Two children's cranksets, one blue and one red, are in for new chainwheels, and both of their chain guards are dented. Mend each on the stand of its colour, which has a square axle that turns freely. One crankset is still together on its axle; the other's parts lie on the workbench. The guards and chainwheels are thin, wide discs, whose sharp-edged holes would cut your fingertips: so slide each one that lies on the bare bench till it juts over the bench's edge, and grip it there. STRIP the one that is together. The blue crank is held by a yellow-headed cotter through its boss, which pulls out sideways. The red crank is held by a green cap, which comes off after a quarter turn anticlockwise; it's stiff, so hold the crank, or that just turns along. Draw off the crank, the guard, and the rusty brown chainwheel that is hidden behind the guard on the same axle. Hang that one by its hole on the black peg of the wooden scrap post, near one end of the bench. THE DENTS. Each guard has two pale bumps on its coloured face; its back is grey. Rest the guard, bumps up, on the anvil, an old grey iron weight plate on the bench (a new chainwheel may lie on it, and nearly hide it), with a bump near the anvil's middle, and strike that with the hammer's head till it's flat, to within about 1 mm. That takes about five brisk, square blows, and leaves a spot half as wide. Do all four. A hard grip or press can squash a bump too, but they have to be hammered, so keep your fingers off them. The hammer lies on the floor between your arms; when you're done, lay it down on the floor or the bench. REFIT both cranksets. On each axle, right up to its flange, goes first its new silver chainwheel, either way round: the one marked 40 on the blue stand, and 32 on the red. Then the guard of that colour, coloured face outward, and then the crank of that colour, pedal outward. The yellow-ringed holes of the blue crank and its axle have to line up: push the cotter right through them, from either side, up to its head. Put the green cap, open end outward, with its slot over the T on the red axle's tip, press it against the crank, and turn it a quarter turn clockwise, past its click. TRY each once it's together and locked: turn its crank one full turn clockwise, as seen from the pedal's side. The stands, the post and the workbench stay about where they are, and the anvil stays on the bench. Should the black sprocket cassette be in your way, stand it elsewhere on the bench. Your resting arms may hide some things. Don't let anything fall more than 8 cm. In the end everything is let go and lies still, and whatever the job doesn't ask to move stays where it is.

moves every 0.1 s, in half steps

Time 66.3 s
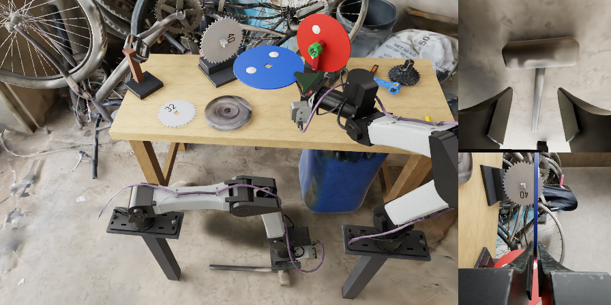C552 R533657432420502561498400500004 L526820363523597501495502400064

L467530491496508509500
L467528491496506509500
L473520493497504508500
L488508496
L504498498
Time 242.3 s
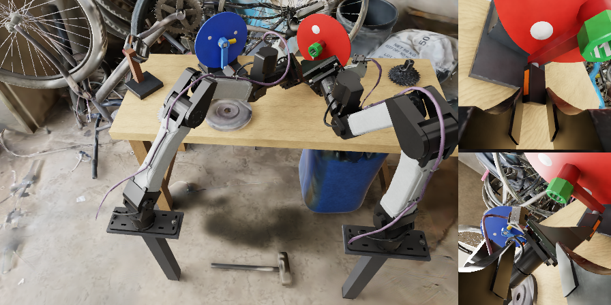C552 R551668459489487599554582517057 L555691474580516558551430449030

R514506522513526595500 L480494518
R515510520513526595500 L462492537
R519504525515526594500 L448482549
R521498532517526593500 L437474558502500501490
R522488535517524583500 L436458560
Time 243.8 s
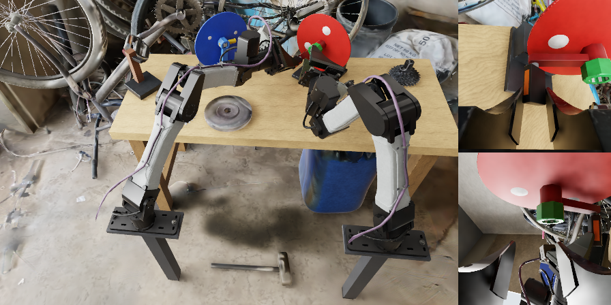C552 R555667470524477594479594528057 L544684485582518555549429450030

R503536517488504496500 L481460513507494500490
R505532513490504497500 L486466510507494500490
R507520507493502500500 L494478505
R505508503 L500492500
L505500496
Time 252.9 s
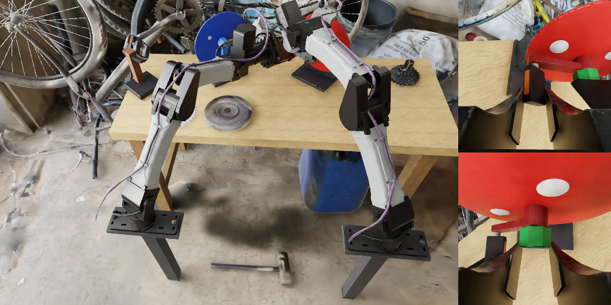C552 R558672480552548571574517434038 L540679488579516559551431449029

R499494494508502506490 L501506498
R494494491505502503490 L501504498
R493494493 L500506500
R489496487503502500490 L500504500
R486496485502504497490 L500504500
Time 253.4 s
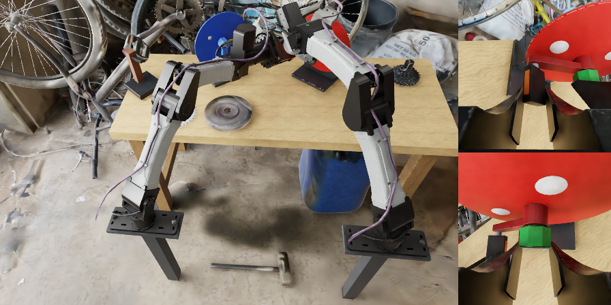C552 R558672480551547572573519435038 L540679488579516559551431449029

R484496481 L500504500
R481496479 L500504500
R488496486 L500504500
R487498494505504506490 L500504500
R482504497507502507490 L500504500
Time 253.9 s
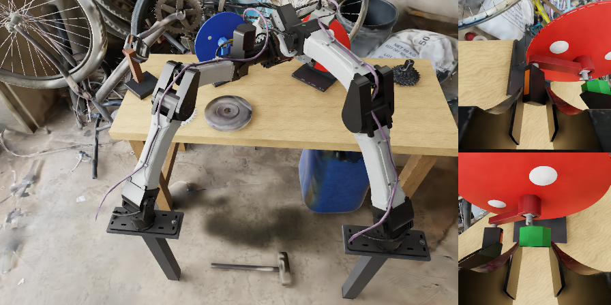C552 R557670475555546570574513434038 L540679488579516559551431449029

R477510501506500509490 L500504500
R477512505506500509490 L500504500
R477510511506500509490 L500504500
R482512512506500509490 L500504500
R484512513506500509490 L500504500
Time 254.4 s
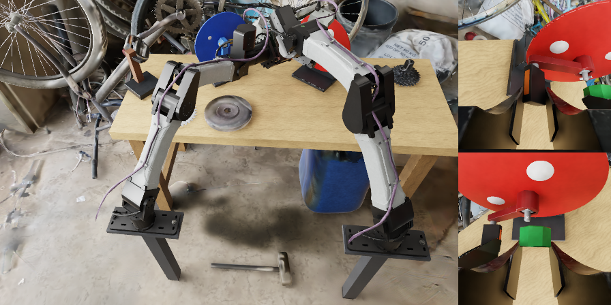C552 R556670473555546570574513434038 L541679488579516559551431449029

R482512514506500509490
R484510513506500509490
R484510513504500508490
R486510512503498507490
R489510512
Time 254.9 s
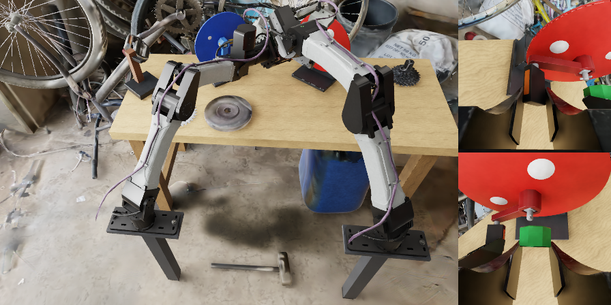C552 R555670474554546570572517433038 L541679488579516559551431449029

R490512510
R493512507
R494512505
R495512504
R497512505
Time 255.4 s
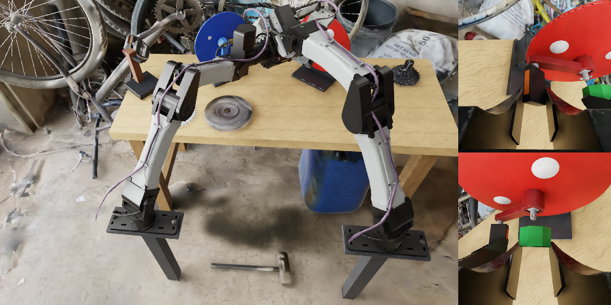C552 R554670474553546571573519434038 L541679488579516559551431449029

R498510503
R500506503
hold
hold
hold
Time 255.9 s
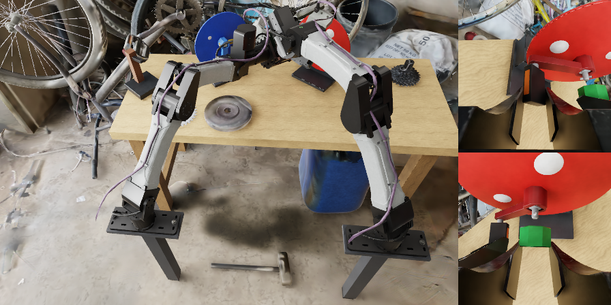C552 R554671475552547571573518434038 L541679488579516559551431449029

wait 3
R496500492
R490500486
R487500481
R483502476
R489502477
R498502479
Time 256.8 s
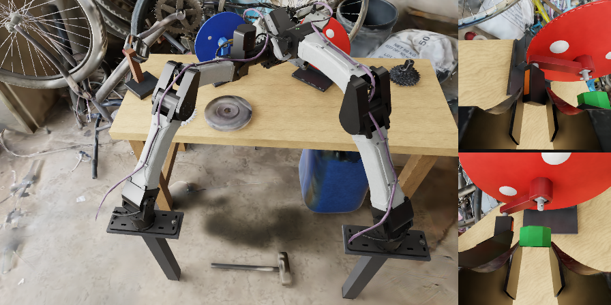C552 R550671474551547572574520435038 L541679488579516559551431449029

R507500483498504496490
R509500484498504496490
R509500484496504495490
R509500484496504495490
R509498487499504494490
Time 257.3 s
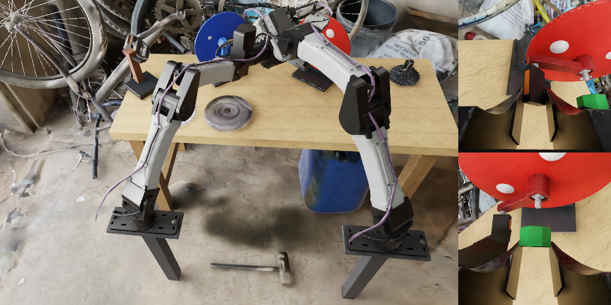C552 R551672473551548571573519435038 L541679488579516559551431449029

R507496490
R505494493
R503492495
R504488498
R504488498
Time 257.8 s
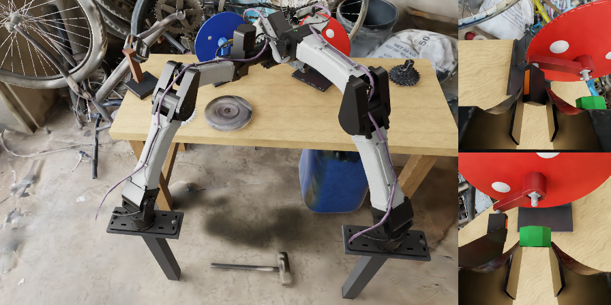C552 R551673472554547570573517434038 L541679488579516559551431449029

R501490498
R501488498
R501486498
R500488500
R499492502
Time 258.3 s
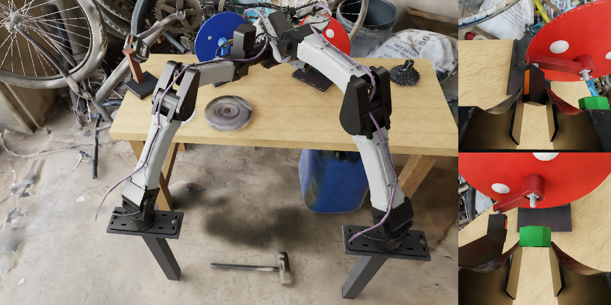C552 R551672472554546571573517434038 L541679488579516559551431449029

R499496502
hold
hold
R502502487492502511490 L514518488
R506506470484506523490 L526536477498502499490
R508510447471510541490 L538550463
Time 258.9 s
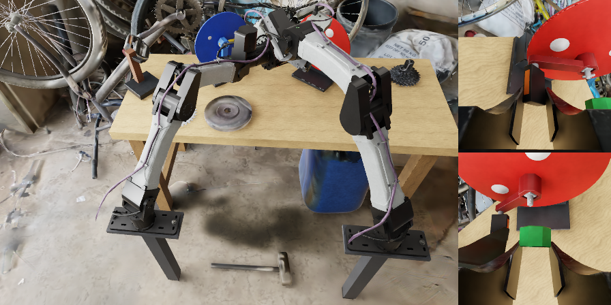C552 R551670470552550569571520432038 L542682487580517558552431450029

R508522430459512554490 L548556456
R514548417447514565490 L555544450
R521570412436516570490 L552528454
R520580409432516575490 L544512462502496494490
R514566412435516581490 L536504469502494494490
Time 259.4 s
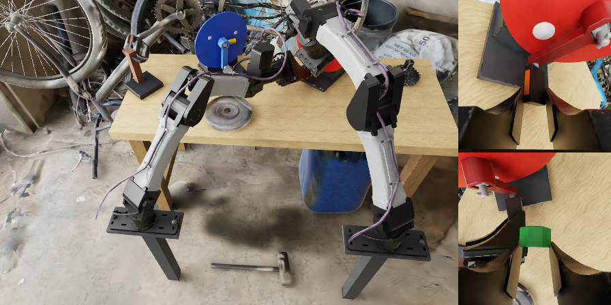C552 R557675459534581548554525420038 L554690475581519555551432448029

R508558413438514584490 L518500488502492494524
R502554413439514587490 L502500501500492493524
R496556416439512589490 L491500513499492494522
R489556421443512592490 L485508514496494495500
R483556427444510593490 L485512511495494497500
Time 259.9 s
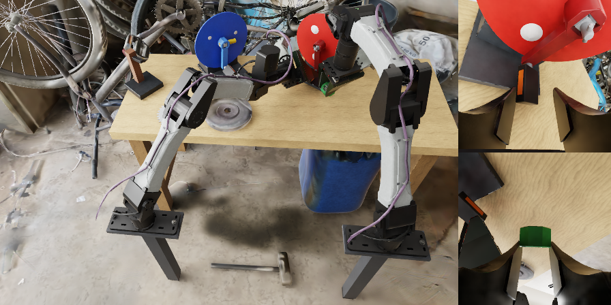C552 R565687446497599515531515406038 L557689473581516556550432446052

R479548436449510593490 L485512511495494497500
R474536454462508586490 L489512509496496499500
R471530468469506578490 L493506507
R468532480480502559490 L472498495
R468536490488498545490 L450494484
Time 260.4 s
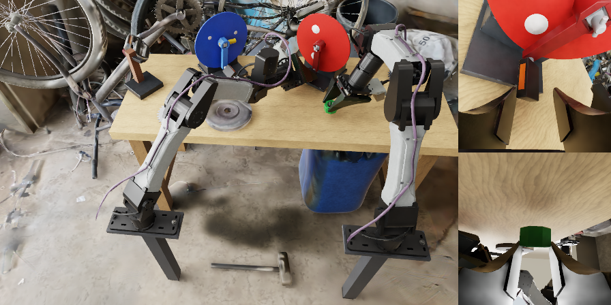C552 R565696438463593497520505402038 L556692472581516557550430449051

R472540495490498532490 L436486472
R477536498492498526490 L434460468
R482528497491498523490 L456460479
R483522496491498520490 L476458488
R486518492489498519490 L492456494
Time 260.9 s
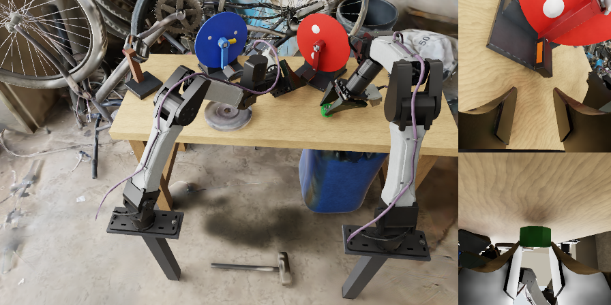C552 R564699439459591499520508402038 L547694469579518558552430451052

R487516491486500520490 L493458495
R486516488486500520490 L493458495
R486516488486500520490 L493456495
R488518489486500517490 L495458494
R490514490488500514490 L496462495
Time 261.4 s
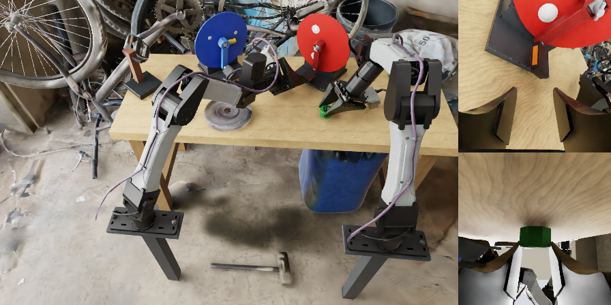C552 R563701439454589496520506402038 L546690469580516558551430450052

R491504491491500509490 L499478494
R491498491494500505490 L499500494
R494498491 L500516497
R496498492 L498518499
R499500494 L500514500
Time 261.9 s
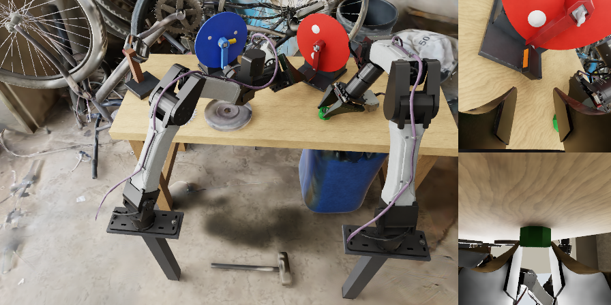C552 R562701438451587494520504402038 L546687468580515557550430449052

L500510500
L500508503
L500508503
L500508503
L500506503
L500506503
L502506501
L502506501
L502506501
L502506501
L502506501
L502506501
R502500501501500498523 L502506501
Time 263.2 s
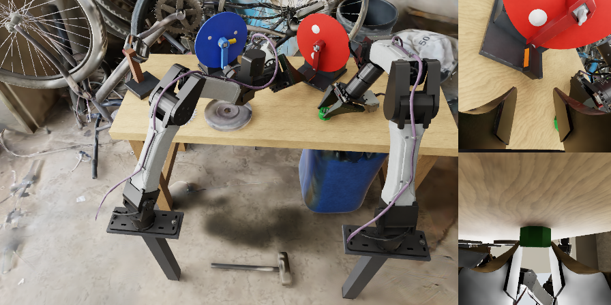C552 R562701437451587493520503402038 L546688468580516557550430449052

R500500500501500498523 L502506501
R500500500501500498521 L502506501
L502504501
L502504501
L502504501
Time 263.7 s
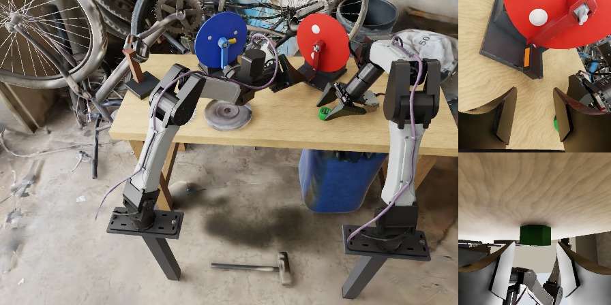C552 R562701437451587493520503402059 L546688468580516557550430449052

hold
R506474502
R510448503
R512426504 L500496500
R512418504 L500496500
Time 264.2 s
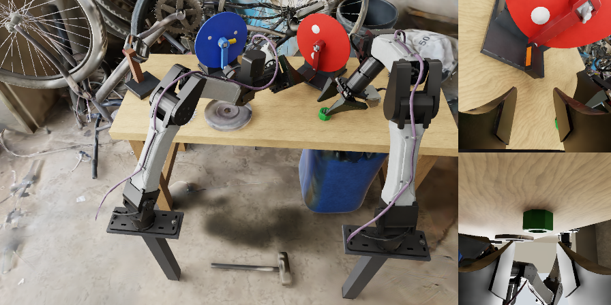C552 R562694438451587495520505402059 L546689468580517557551430449052

R512444496
R511472491 L500496500
R508492489493500500500
R509496494
R508496499
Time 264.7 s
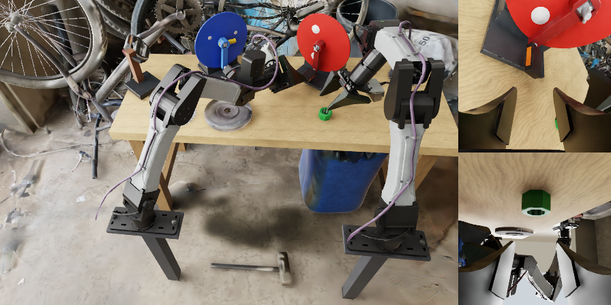C552 R563690437451587493519503402059 L546689468580517557551430449052

R509496501
R505496503
R503496502
hold
hold
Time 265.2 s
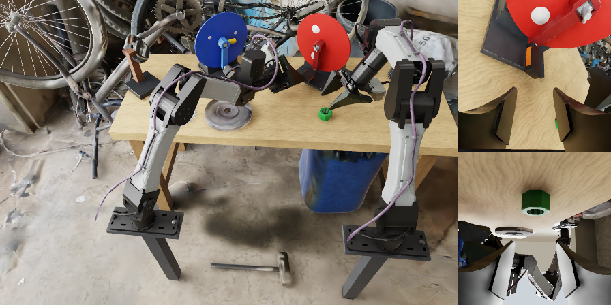C552 R564689437451587493520503402059 L546689468580517557551430449052

hold
hold
R495490507508496489500 L480484493500496500500
R492482511515494479500 L459474488
R488474521525490461500 L426456477500492500500
R480470525531488449500 L399416473505490496500
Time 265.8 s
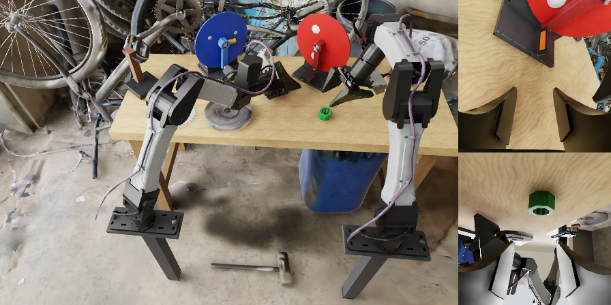C552 R564687440461592498525508403059 L540693465579523558554430453052

R476466534538488439500 L386388474510488493500
R482464543545490434500 L388384475511488491500
R490462552550492430500 L407412476510490493500
R496458561555492429500 L426444477506494495500
R498456569558494428500 L456470483
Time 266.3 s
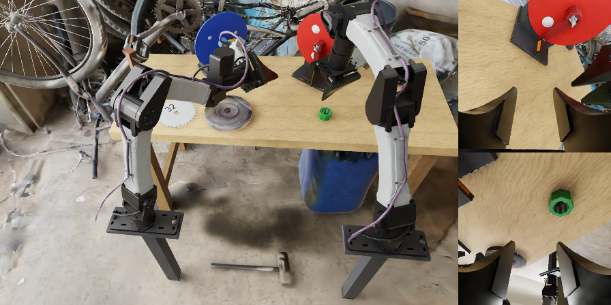C552 R558683445499599516544515411059 L521679461574519565556430456052

R496456575561494428500 L476476488
R494454581564494427500 L491474489505502496500
R494456584562494426500 L494470488505502496500
R494454589562492426500 L494470488505502496500
R491452592562492426500 L494470488505502496500
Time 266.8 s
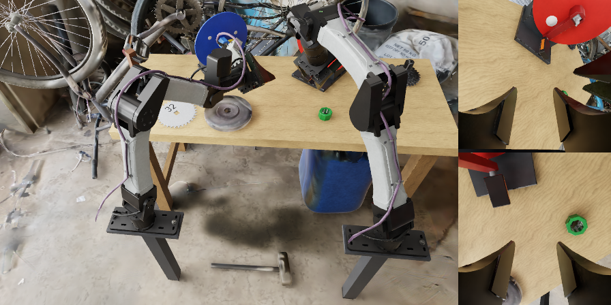C552 R555678454535582544560516422059 L520680461573519565557430456052

R491448592562490426500 L496470492505502496500
R490442591563490425500 L499478494
R494444589559494424500 L500492497
R498444589558496426500
R509446587553502435500
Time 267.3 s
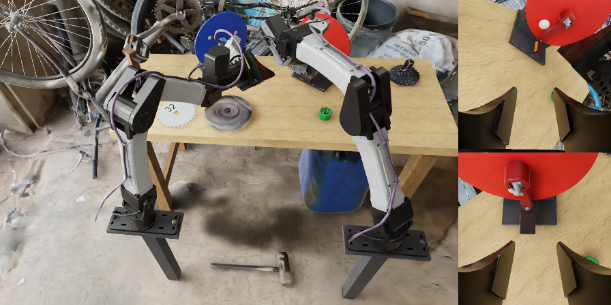C552 R553674467558546567574503433059 L519676460574516565555430454052

R519452580546506445500
R521442567543508464500
R521442554538508478500
R523450543531508490500
R529458538527508497500
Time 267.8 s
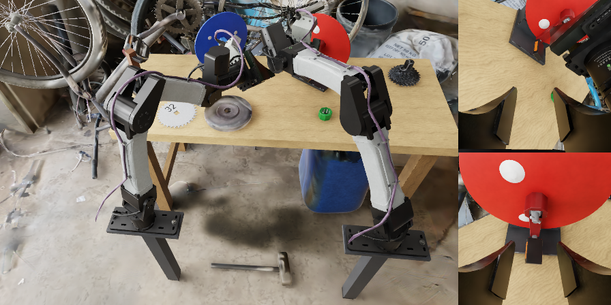C552 R556672477564524573576494435059 L519676460574516565555430454052

R523464526522508501500
R512474514519506501500
R503480507516506502500
R498482503515506503500
R499482502517506504500
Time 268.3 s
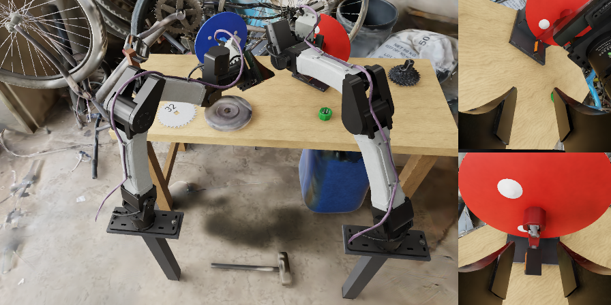C552 R559671479565522573575495434059 L519676460574516565555430454052

R498482503517506504500
R498484503514504505500
R498484503512502504500
R499488502509502504500
R497490500506500502500
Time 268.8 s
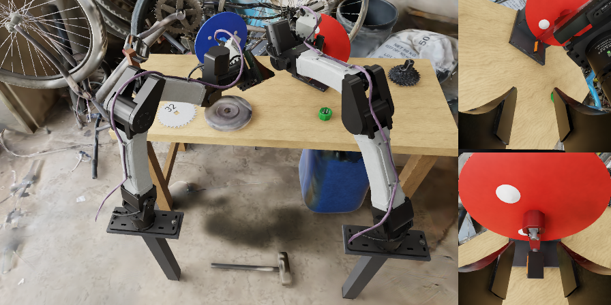C552 R559670480567518572573499432059 L519676460574516565555430454052

R500488500
R500490500
R500492497
R500492497
R500492497
R500492497
R500492497
R500492497
R500492497
R501492498
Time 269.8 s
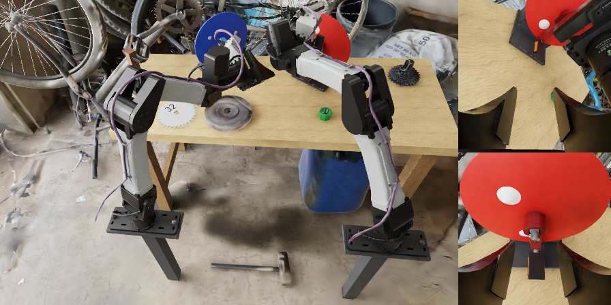C552 R559669480567518572573500432059 L519676460574516565555430454052

R501492498
R501496498
R500498500
hold
R499504502
R499504502
R500506514
R500510527
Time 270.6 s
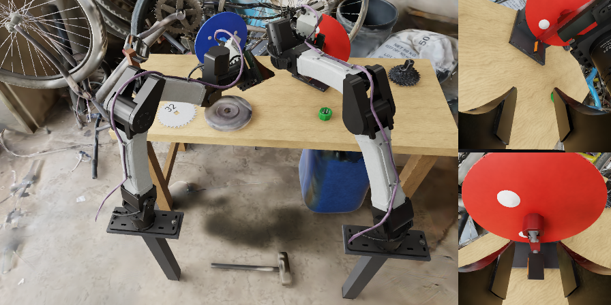C552 R559668480567517572573500432059 L519676460574516565555430454052

R504510532
R508516537497498500500
R514532539
R519542543493498500500
R519546538491500499500
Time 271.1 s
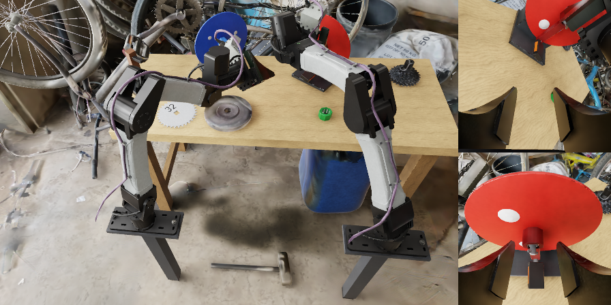C552 R562665482568517572573501431059 L519676460574516565555430454052

R519542535491500496500
R511538530492498497500
R503538524492498497500
R495538524496496499500
R494538523
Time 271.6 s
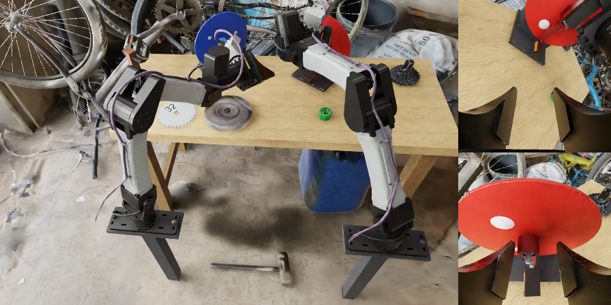C552 R565665483569517571572499431059 L519676460574516565555430454052

R493538524
R494540523
R496538519
R500526514
R500506507
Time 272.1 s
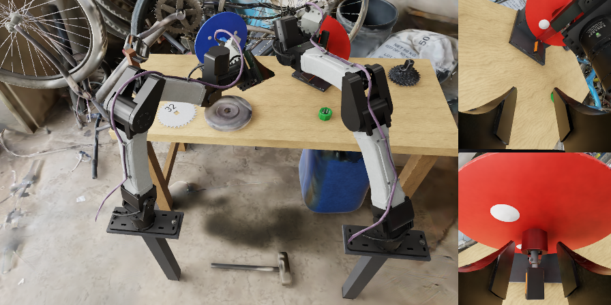C552 R564671486567519571573497432059 L519676460574516565555430454052

R499492504
R499490502
R499492502
R500496500
hold
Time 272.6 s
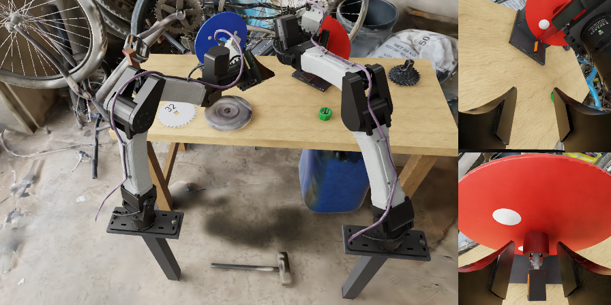C552 R564670486567518572573498432059 L519676460574516565555430454052

hold
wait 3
R500500497498500499460 L482502480
R500500497498500499460 L463502459
R501500498498500499460 L450496445
R497500500499500502470 L449460444506500495500
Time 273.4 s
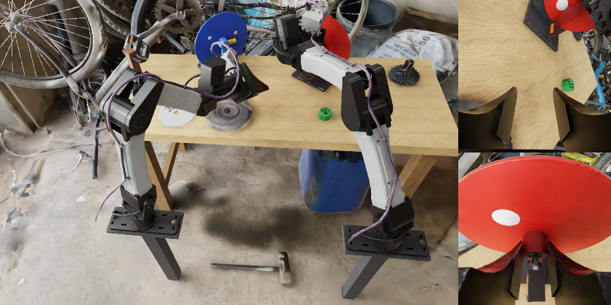C552 R565670486568518571573497432032 L514685454573524564559430459052

R497500500499500502469 L470430466514502490500
R498500499499500502469 L488432482514502490500
R488502489 L499450492511504491500
R475502480 L500464493509504494500
R469502471 L501464491508504496500
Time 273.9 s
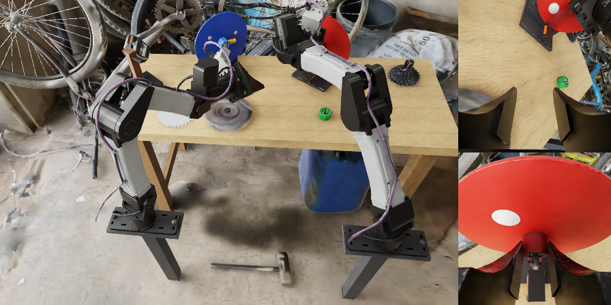C552 R564670486568519571572498431032 L511681452573520565557430457052

R463502462 L500464493506504495500
R456502454 L500466493506502495500
R453502449 L499470494505502496500
R451502448496494499490 L500484497
R449502444496494499490 L501496498
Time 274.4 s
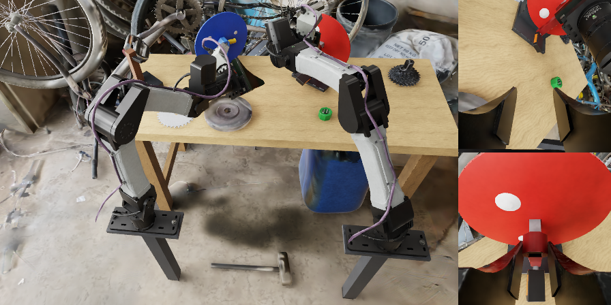C552 R560670482570517570571498429032 L511676451575516565555430454052

R457498443491494506490
R467496442486496510490
R485486438478500517490
R508470437478506521490
R527478431472510522490
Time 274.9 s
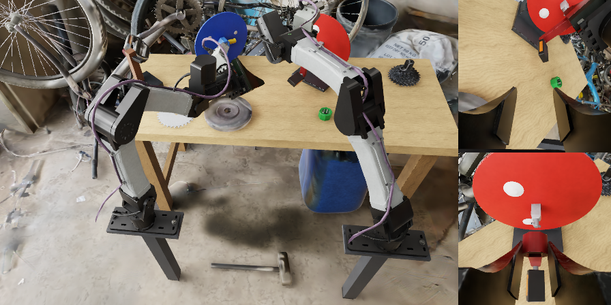C552 R554664475565529570573503432032 L511676451575516565555430454052

R539506420462510519490
R560520412451510521490
R583520407444510527490
R618518399439510538490
R637520393437510548490
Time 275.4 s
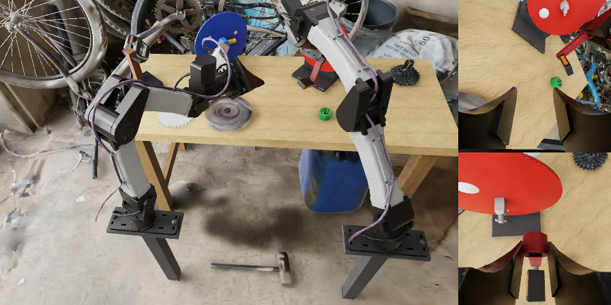C552 R567666464559558556569500427032 L511676451575516565555430454052

R649530400437508558490
R648522409444506566490
R627542418448504571490
R599572426450500575490
R551598418451502573490
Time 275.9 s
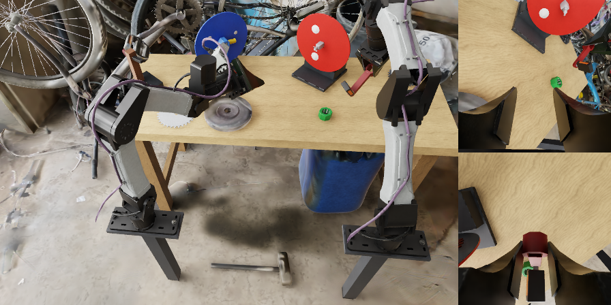C552 R601677453533591524556502417032 L511676451575516565555430454052

R518612412452504571490
R491598420462506564490
R476572437476508554490
R473546462491504537490
R476530478500502524490
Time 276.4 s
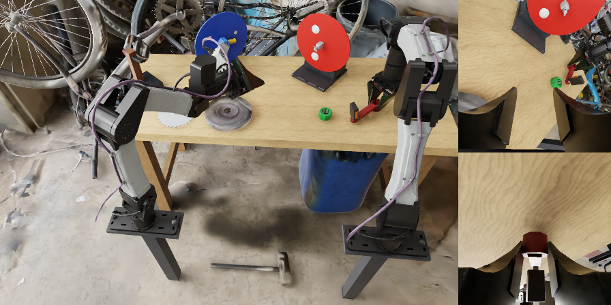C552 R604701441503600498549497413032 L511676450575516565555430454052

R482512487505498513490
R485500490507498507490
R490494490507498505490
R491494489
R494494488
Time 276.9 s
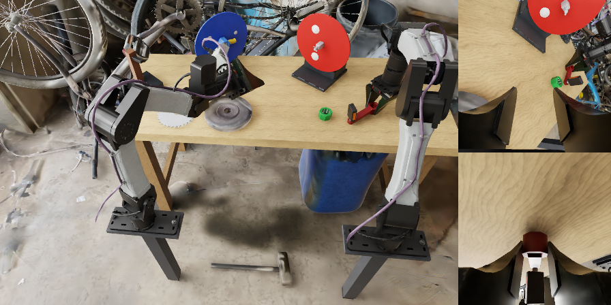C552 R603703441499600500549501413032 L511676450575517565555430454052

R492494487
R493494485
R493494485
R494494488
R495494489
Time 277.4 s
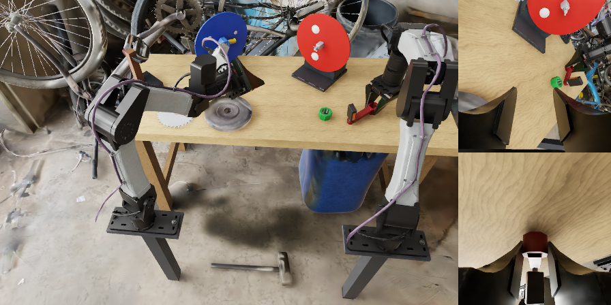C552 R602703441498600502549502413032 L511676451575516565555430454052

R497494490
R499494492
R499494492
R499494492
R499494492
R499494492
R499494492
R499494492
R500496493
R501496496
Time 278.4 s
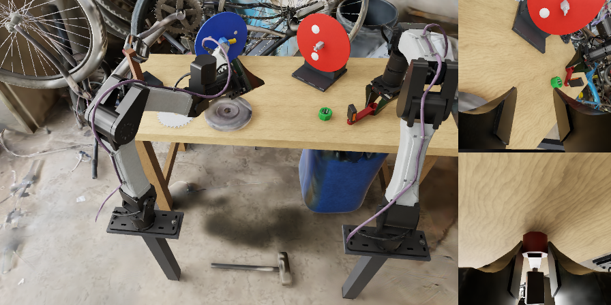C552 R602702440498600501550502413032 L511676451575516565555430454052

hold
hold
hold
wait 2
R499500502500500500523
R499500502500500500523
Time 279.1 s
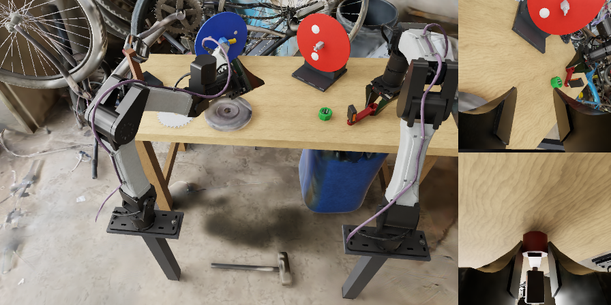C552 R602702439498600500550501413043 L511676451575516565555430454052

R500500503500500500521
hold
R501500506
R501500506
R501500506
R502474504
R500448503
